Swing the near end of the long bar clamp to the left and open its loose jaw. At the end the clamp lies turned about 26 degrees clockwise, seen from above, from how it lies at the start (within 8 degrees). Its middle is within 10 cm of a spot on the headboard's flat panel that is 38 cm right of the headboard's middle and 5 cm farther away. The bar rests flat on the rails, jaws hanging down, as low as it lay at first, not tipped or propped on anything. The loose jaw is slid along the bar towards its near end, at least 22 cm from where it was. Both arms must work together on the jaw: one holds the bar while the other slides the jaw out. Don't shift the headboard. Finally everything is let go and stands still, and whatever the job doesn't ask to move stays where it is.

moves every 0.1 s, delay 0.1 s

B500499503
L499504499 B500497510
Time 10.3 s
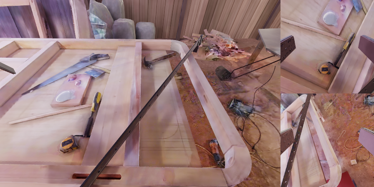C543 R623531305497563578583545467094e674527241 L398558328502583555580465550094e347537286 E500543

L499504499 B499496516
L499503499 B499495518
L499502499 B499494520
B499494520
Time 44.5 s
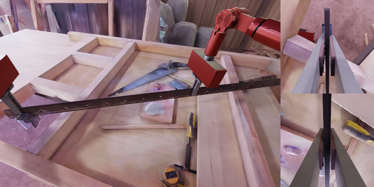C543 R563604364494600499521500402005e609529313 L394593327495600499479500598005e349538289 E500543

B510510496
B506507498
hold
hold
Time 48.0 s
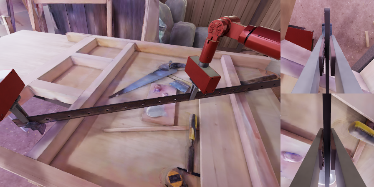C543 R563611364499600500521500402005e607532314 L393606327499600500479499598005e345546286 E500543

R501502500500500499524 L500501501500500500540
R501501501500500500513 L500500500500502500530
L500500500500502500510
hold
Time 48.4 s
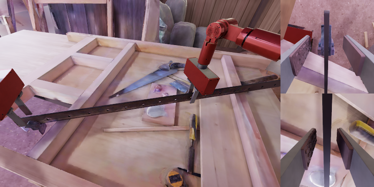C543 R563613363500600499522499402028e606533314 L393606328499600501478499597047e345546286 E500543

hold
hold
hold
hold
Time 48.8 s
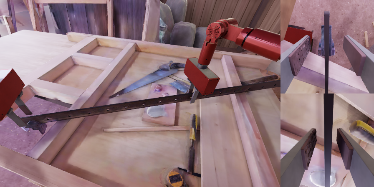C543 R563613363500600499522499402028e606533314 L393606328499600501478499598047e345546286 E500543

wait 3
R500494500500500500540 L500496500500500500525
R499488500500500500540 L501492500500500500525
R500487500500500500527 L501491500500500500510
R500487499500500500508 L500491500
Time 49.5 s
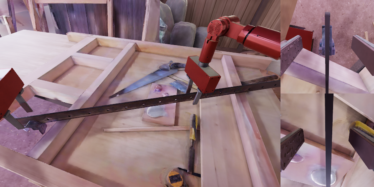C543 R563610364500600499521499402067e606532314 L393604327499600500478500598072e345545286 E500543

R500486500 L500490500
R499486500 L500490500
R499491500 L500494500
R500492500 L500495500
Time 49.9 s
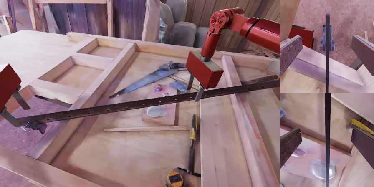C543 R563605364500600499521499402072e605529313 L393601327499600500478500598072e346544286 E500543

R500488500 L500492500
R500485500 L500490501
R500486500 L500491500
R499486500 L501491500
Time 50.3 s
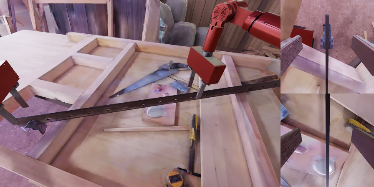C543 R563600364500600499521499402072e603527312 L393597327499600500478500598072e346542286 E500543

R499486499 L501491500
R500492499 L500494500
L500498500
hold
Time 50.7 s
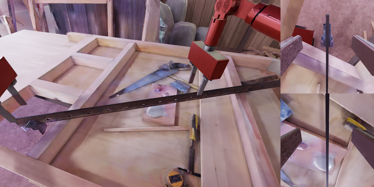C543 R563595364500600499521499402072e602525311 L393594327499600500478500598072e347541287 E500543

hold
hold
hold
hold
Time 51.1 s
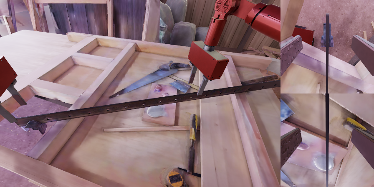C543 R563595364500600499521499402072e602525311 L393594327499600500478500598072e347541287 E500543

hold
hold
hold
hold
